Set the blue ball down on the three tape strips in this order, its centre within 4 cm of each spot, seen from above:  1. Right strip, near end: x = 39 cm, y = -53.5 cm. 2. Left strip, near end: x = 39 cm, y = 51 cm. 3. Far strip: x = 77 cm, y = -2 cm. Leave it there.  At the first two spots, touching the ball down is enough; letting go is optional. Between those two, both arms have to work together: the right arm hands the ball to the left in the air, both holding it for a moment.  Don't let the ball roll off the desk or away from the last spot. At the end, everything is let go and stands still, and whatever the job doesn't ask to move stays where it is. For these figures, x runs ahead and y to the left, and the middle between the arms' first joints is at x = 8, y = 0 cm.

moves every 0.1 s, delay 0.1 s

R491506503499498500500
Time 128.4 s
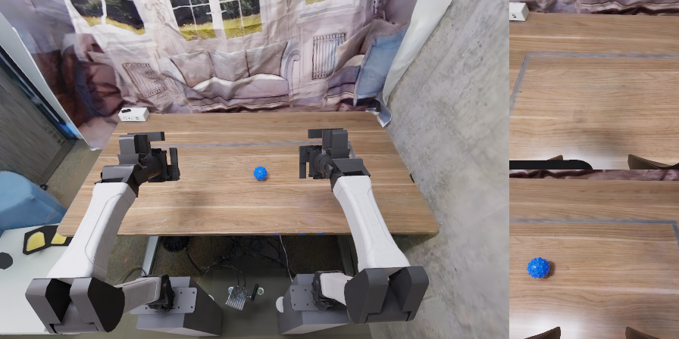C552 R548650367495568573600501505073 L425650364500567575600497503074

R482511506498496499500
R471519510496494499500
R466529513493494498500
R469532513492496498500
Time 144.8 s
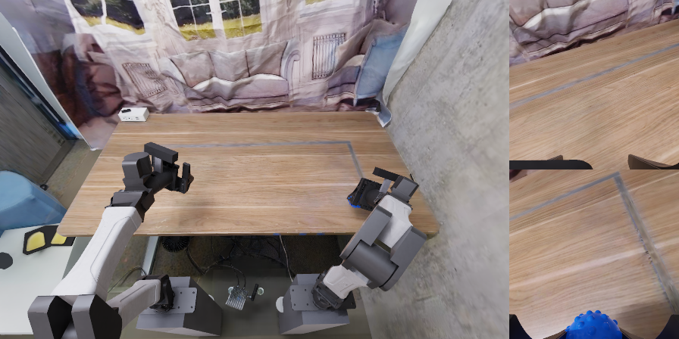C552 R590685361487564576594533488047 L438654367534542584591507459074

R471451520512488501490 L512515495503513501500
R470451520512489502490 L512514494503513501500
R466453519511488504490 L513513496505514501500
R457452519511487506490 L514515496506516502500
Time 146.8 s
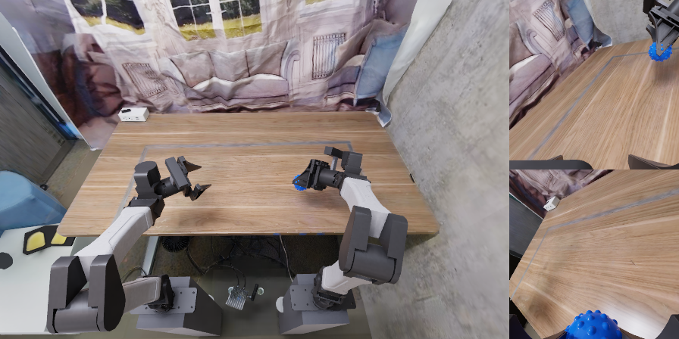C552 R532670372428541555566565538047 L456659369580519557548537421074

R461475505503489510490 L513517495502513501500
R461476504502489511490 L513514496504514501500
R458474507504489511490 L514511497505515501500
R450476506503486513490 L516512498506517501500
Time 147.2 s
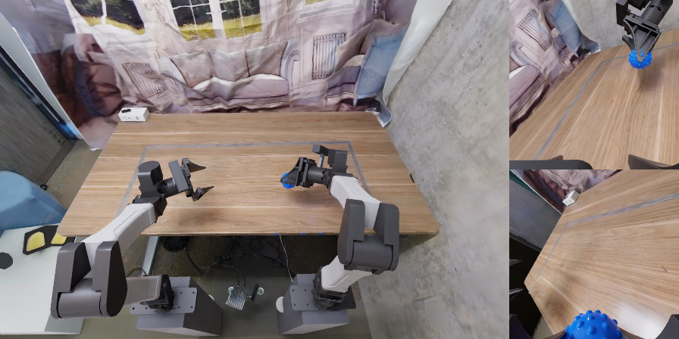C552 R523670373420535549557569544047 L458662369585518550539541418074

R461477502501489511490 L514507499506514501500
R461478501500489511490 L515501500508514501500
R458477503502488512490 L517498501509515501500
R450479503501486513490 L518500502510517501500
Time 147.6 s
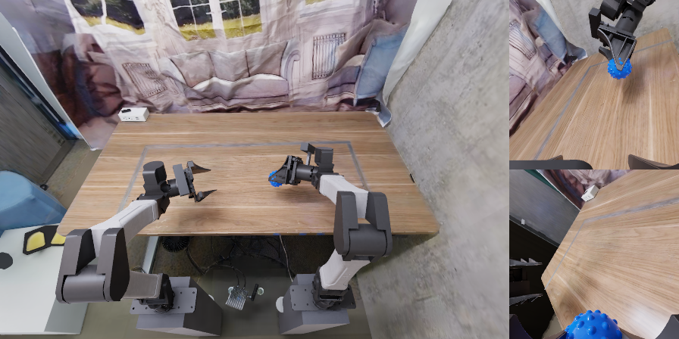C552 R509670375411526539544574551047 L462664369591516539527547416074

R461480499499488510490 L514502501507514501500
R462480500498491509490 L514503501504510500500
R462476504502492508490 L514502501503506500500
R460477504502492507490 L515502502501504500500
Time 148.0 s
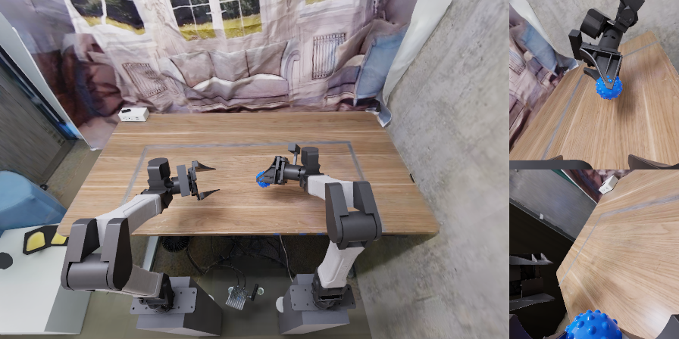C552 R498672375407520530534578552046 L466664370594515531519552417074

R464479503501494506490 L512503503
R473478505502496505490 L508505504
R477478506503498504490 L506505505
R479478508504499503490 L505504505
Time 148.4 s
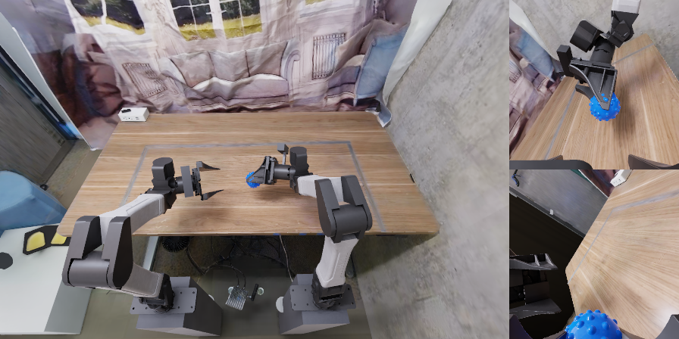C552 R491672374405518526529581551046 L468664369594515530518553417074

R480478508505499503490 L505505505
R481478508505499503490 L505505505
R482478508505500503490 L504505505
R482478508505500502490 L504505505
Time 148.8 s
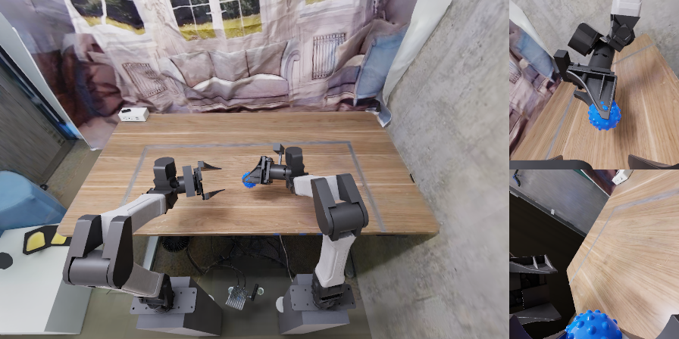C552 R488673374405518525529581551046 L470664370594515529518553417074

R482478508505500502490 L504505505
R483478508506500502490 L504505505
R487478508505500503490 L503505505
R489478508505499503490 L502505505
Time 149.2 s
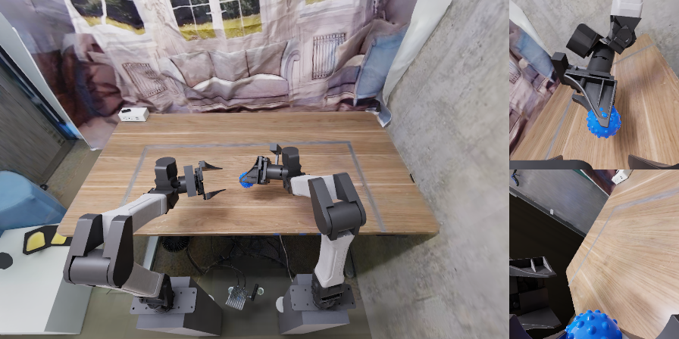C552 R485673374405518525529581551046 L470664370594515530518553417074

R490477507505499503490 L502504505
R490476507506499503490 L502503504
R491476506506499503490 L502503504
R491476506506499503490 L502503504
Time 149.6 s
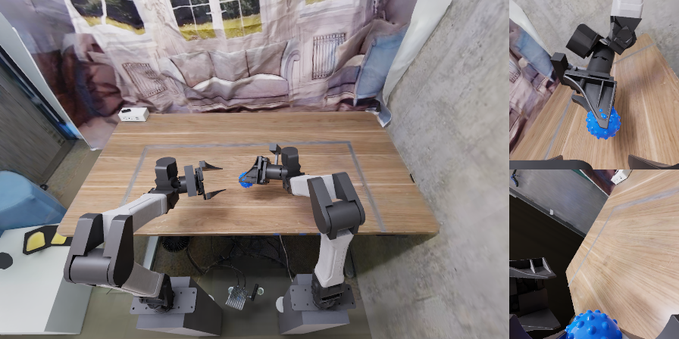C552 R485674375405518525529581550046 L470665370594515530518553417074

R491476506506499503490 L502503504
R491476506506499503490 L502503504
R491476506506499503490 L501503503
R492479504505499502490 L501502502
R495486502503500501490
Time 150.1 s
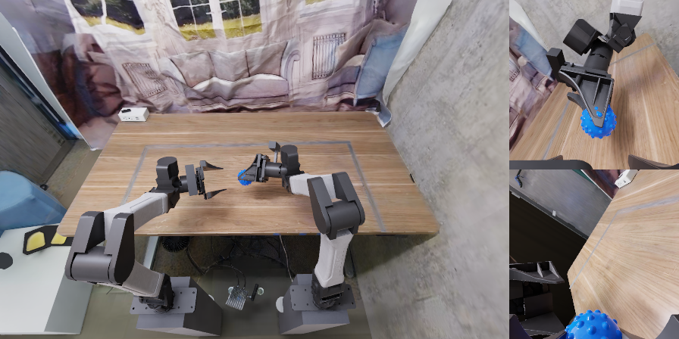C552 R483670376405516525527580553046 L471665371594515530518552416074

R498490501
R499491501
R499491500
R499491500
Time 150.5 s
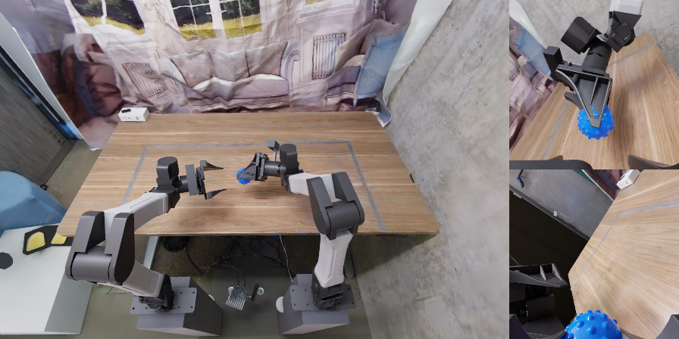C552 R483670377405516526528580553046 L471665371594515530518551416074

R499491500
R499491500
R499491500
R499491500
R499492500
R500492499
R500493499
R500494499
R500495499
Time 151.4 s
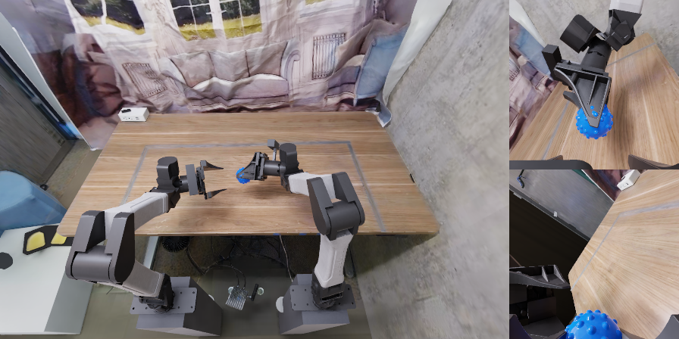C552 R483669377405516526528580554046 L471665371594515530518551416074

R500495499
R500496499
R500498500
hold
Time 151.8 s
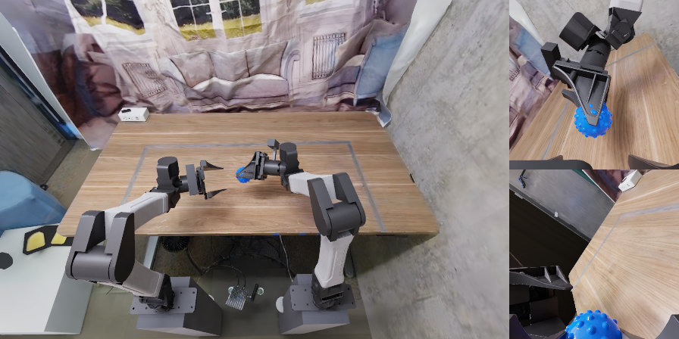C552 R483668376405515526528579555046 L471665371594515530518551416074

hold
L513501504
L526502508
L533505510
L528507510497498500500
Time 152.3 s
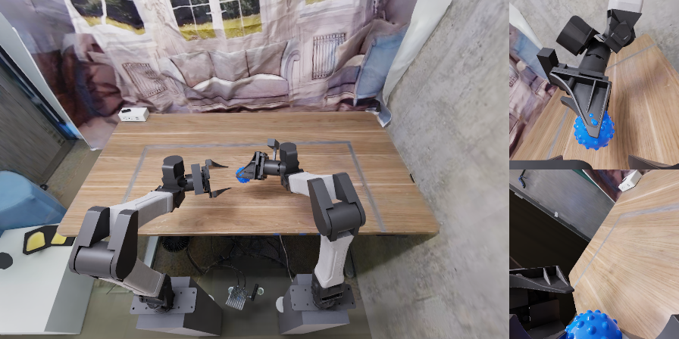C552 R483668376405515526528579555046 L479665372595514527516554417074

L521506510497497500500
L516505509497497500500
L513503508498497500500
L511503506
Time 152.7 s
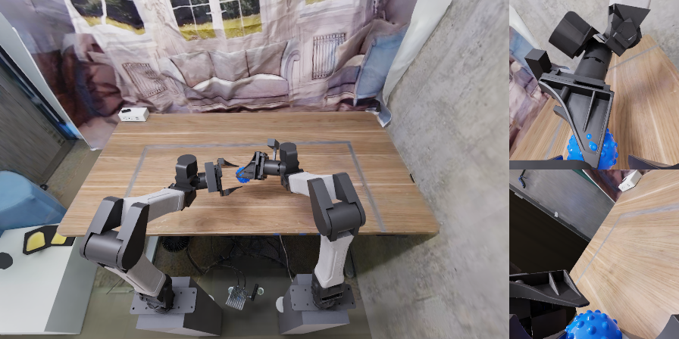C552 R483668376405515526528579555046 L487666375595515528517553417074

L508503505
L507503504
L507502504
L507502504
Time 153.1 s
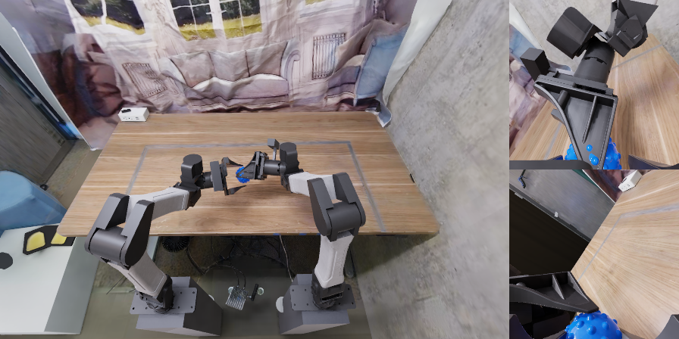C552 R483668377405515526527579555046 L489667376595515529517552417074

L507502504
L504502503
L502502502
hold
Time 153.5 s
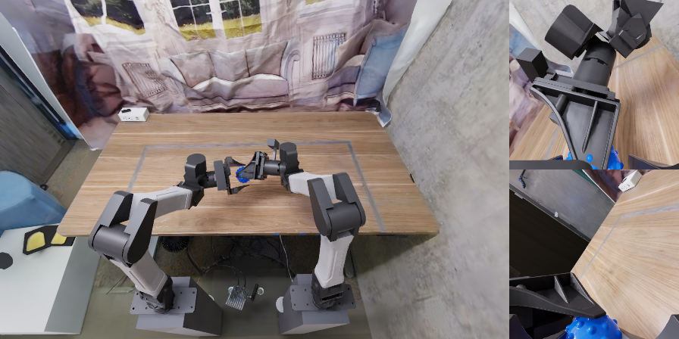C552 R483668377405515526527579555046 L491667377594515529518552416074

hold
hold
hold
L500501500500500500460
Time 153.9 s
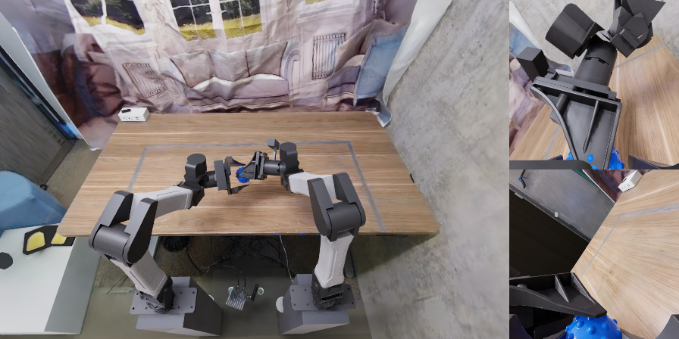C552 R483668377405515526527579555046 L491667377594515530518552416074

L500500500500500500460
L500500499500500500460
L500501498499501500460
L500501498499501500460
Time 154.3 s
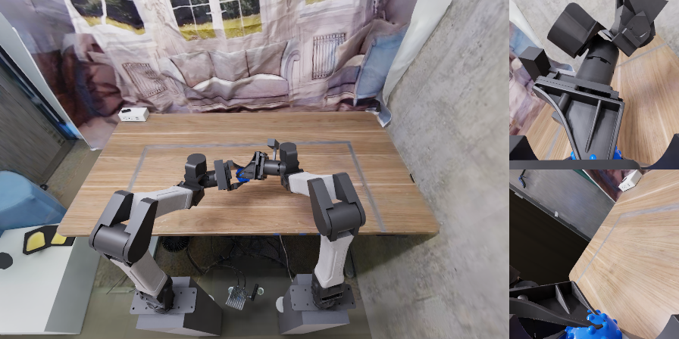C552 R483668376405515526527579555046 L491667377594515530519552417045

L500501498499501500460
L500501498
L500501498
R500500500500500500528 L500501498
R500499500500500500528 L500501498
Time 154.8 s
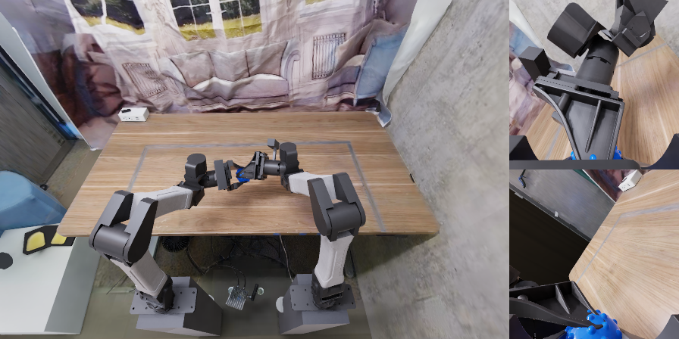C552 R483668376405515526527579555047 L491667378594515531519552417045

R500500500500500500527 L500501498
R500501499500500500506
R501502499 L500499498
R501502499
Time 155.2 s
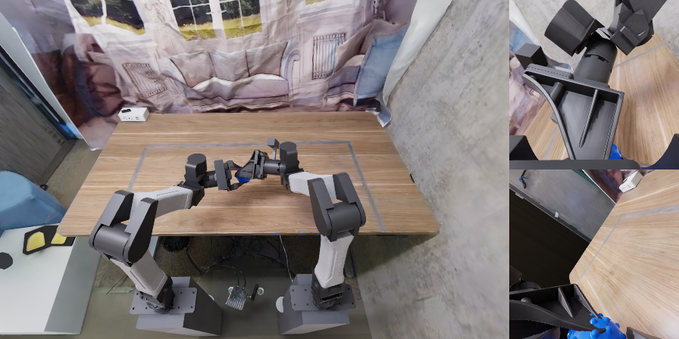C552 R483667377405515526527579555074 L491668377594516530518551416045

R501502499
R501502499
R501502499
R510501496 L490498496
R519500494 L480496493
R529499490 L468494489500498499490
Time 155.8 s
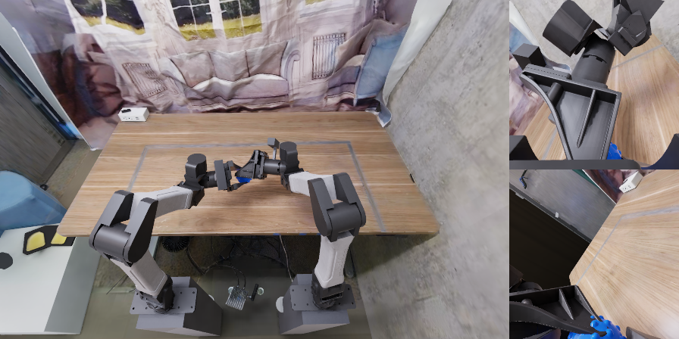C552 R483666376405514526527579556074 L490668376595516528517550415045

R539502487 L457490486501495499490
R537506486 L461490485501494499490
R536507484499497500500 L462491485500491498490
R537508482499496500500 L461494484498488497490
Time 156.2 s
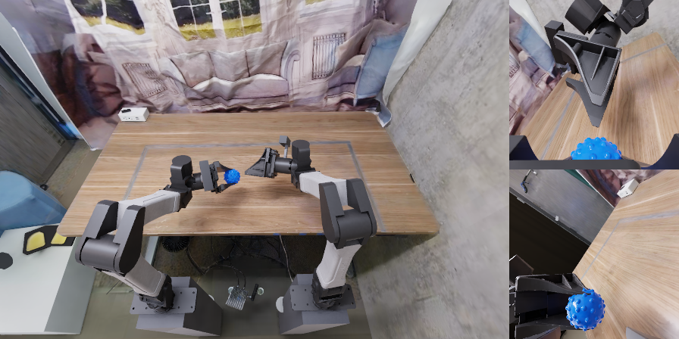C552 R494663375405514528528579554074 L478666374592515535524549416045

R535508483500496500500 L462496486497487496490
R536506483501497500500 L461495488496485496490
R536505482501496500500 L459497488495483496490
R533505483502497500500 L461498489495483496490
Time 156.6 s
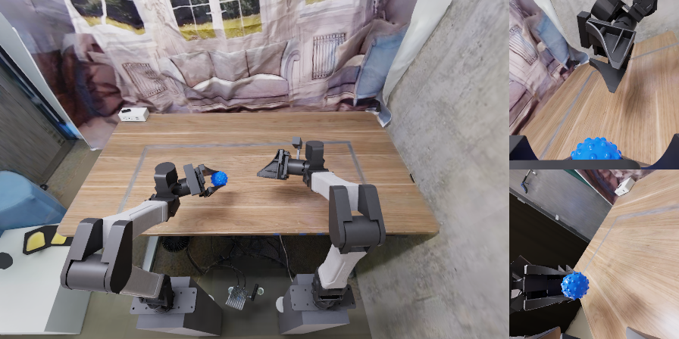C552 R506662371405516527528582550074 L466664370587513547537544418045

R528503488505497501500 L458501491494482496490
R524500491507497501500 L456503491493481496490
R520500492506497501500 L459504492494482496490
R514499497507497500500 L459504491494481496490
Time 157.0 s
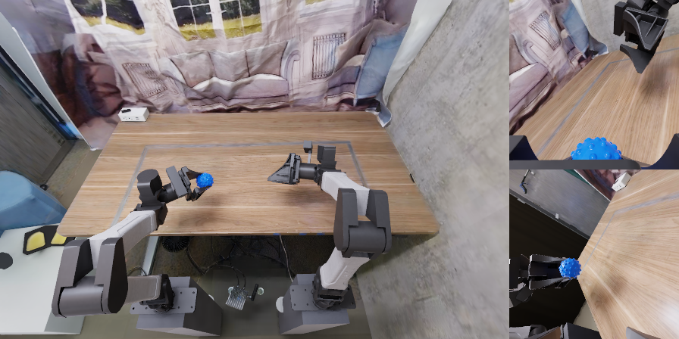C552 R514663367405517526528583548074 L453663368579512560552538424045

R508498500508497500500 L456505491493481496490
R505498502508498500500 L459506492494482496490
R504500501505499501500 L458506492494481496490
R504501501503499501500 L457508491493481496490
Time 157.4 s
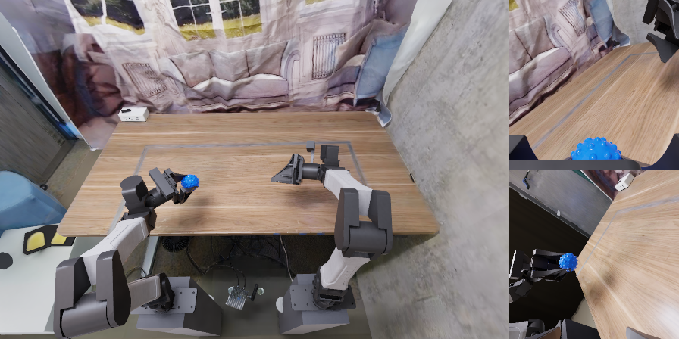C552 R515662367405516525527580553074 L440664367568513572566531432045

R504501500 L460508491494482496490
R504501499 L459508492495482496490
R504501500 L458510491494481496490
R504501500 L461510491494482496490
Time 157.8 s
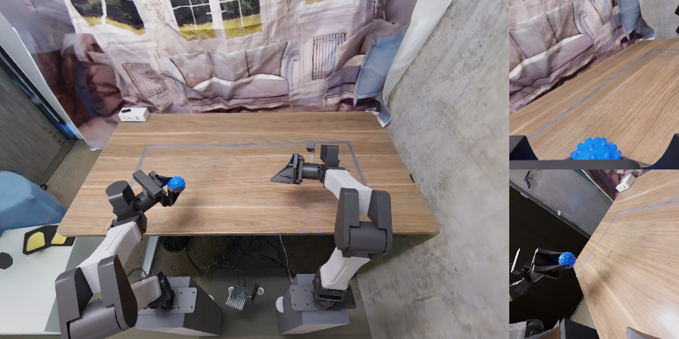C552 R515662367404516525527580554074 L427665366555515582579524443045

R504501500 L460510491494482496490
R504501500 L458511490494481496490
R504501500 L460510491494482497490
R504501500 L459510492494482497490
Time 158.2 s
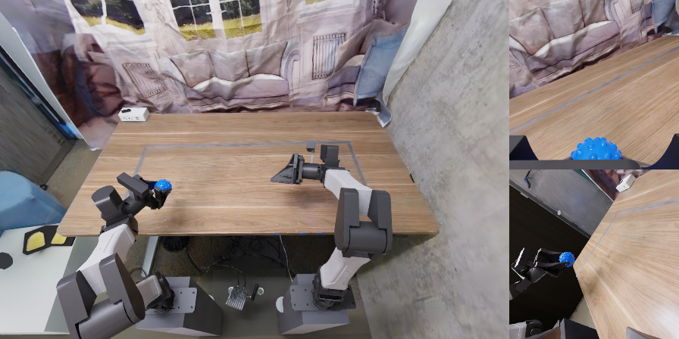C552 R515662367404515525527579555074 L413668363539519590589516458045

R504501501 L456509493494481497490
R503502501 L458507495495482497490
R501502501 L456507496495481497490
R501503500 L452505497495480497490
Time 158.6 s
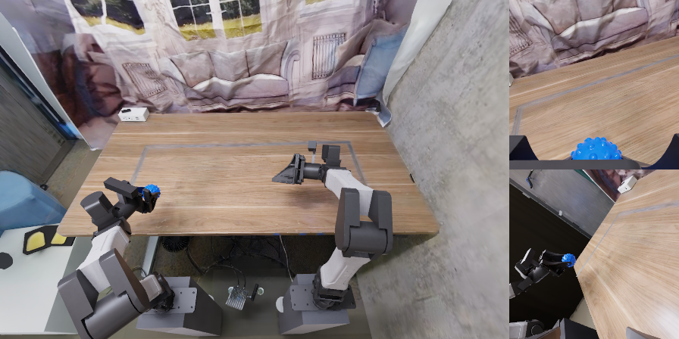C552 R516662367404515525526579556074 L403671361527524593595510470045

R501503500 L454504497496481498490
R501503501 L454505497495481498490
R500503501 L452507496495480498490
R501503501 L455506496495481498490
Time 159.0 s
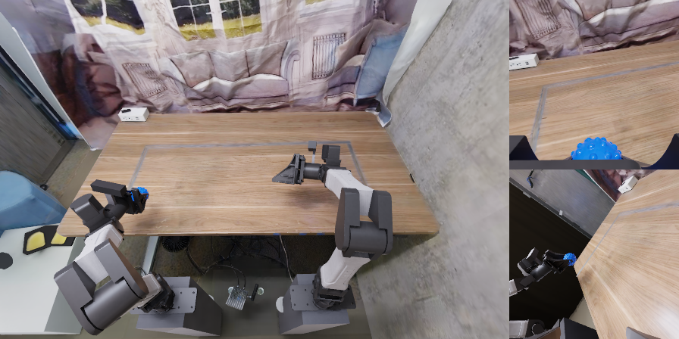C552 R516662367404514525526579556074 L390674360512528595599505486045

R501503501 L453509495495480498490
R501503501 L452511495495480498490
R500503501 L455511495495481498490
R501503501 L455514494495480499490
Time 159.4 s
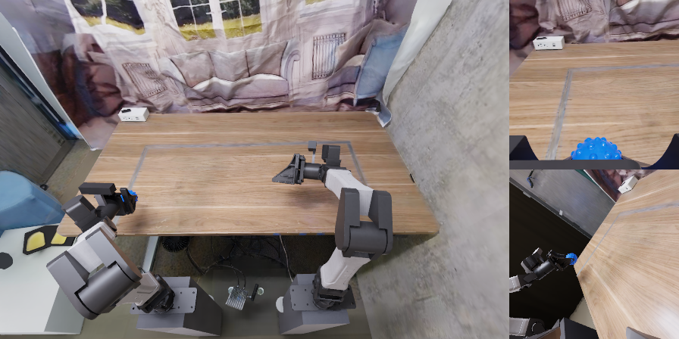C552 R516662367404514525526579556074 L379679359497535594600500503045

R501503501 L455516495495479499490
R500503501 L458517494495480499490
R500503501 L463524493495482499490
R500503501 L466528494496484500490
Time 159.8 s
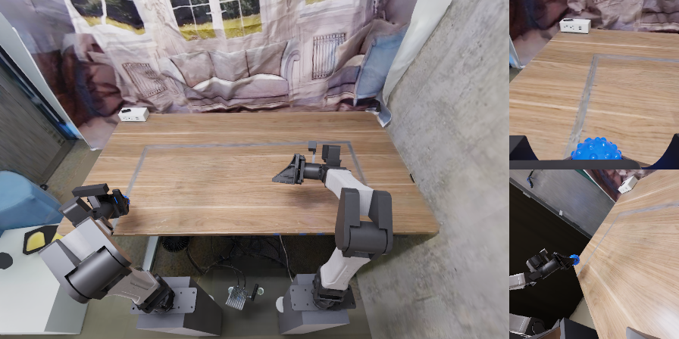C552 R516662367404514525526579556074 L369686359484540590598498518045

R500503501 L471528494497487500490
R500503501 L479530493497490499490
R500503501 L485527493498493500490
R500503501 L491527492498495500490
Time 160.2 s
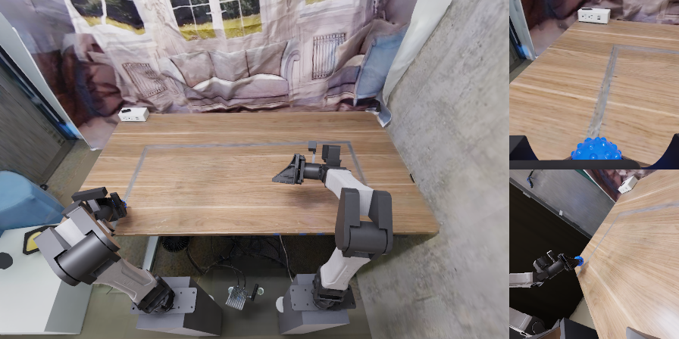C552 R516662367404514525526579556074 L362694359477541588597498526045

R500503501 L495526491498495499490
R500503501 L497525490498496498490
R500503500 L499522489497496498490
R500503500 L499521489497496498490
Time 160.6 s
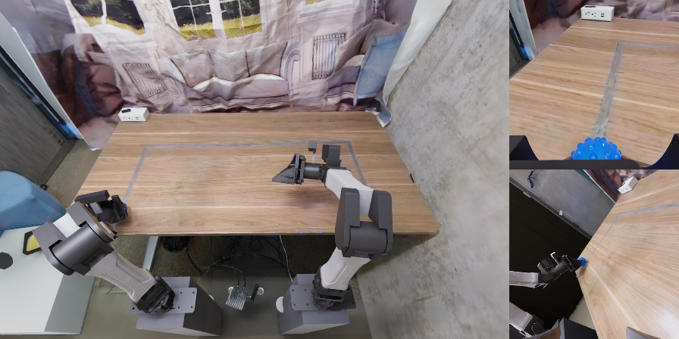C552 R516662367404514525526578556074 L361698360476539589596499526045

R500503500 L500522488496496498490
R500503500 L501525487496496498490
R500503500 L501527486495496497490
L502530486494496497490
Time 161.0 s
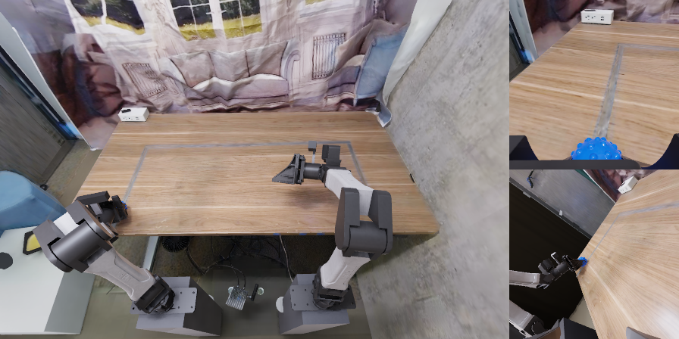C552 R516662367404514525526579556074 L360699361476537590597500525045

L503529486494496496490
L503529485493495496490
L504529484492495495490
L504529484492495495490
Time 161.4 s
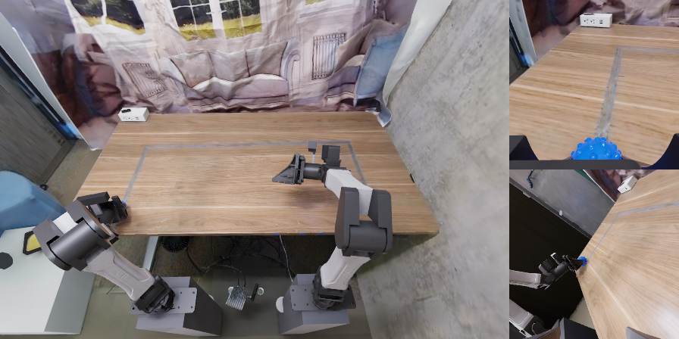C552 R516662367404514525526579556074 L360699361477535591597500525045

L504529484492495495490
L504529484492495495490
L504529484492495495490
L504529484492495495490
L504529484492495495490
L505516484492495495490
L505504485492495495490
L512482491493496496490
L518464499495497498490
